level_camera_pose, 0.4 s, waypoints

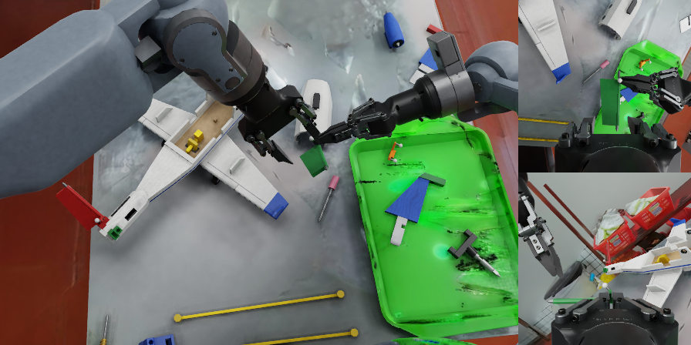R 99 695 368, -92 27 -27, -3 65 76, 4. L 64 626 315, 49 87 -7, 79 -40 45, 47. Camera 900, 0 91 41, 100 0 0
R525674342408527473497565576004 L516656329549587493579460545047

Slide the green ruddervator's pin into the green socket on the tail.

R525674342408527473497565576000 L520668332549587493579459545048
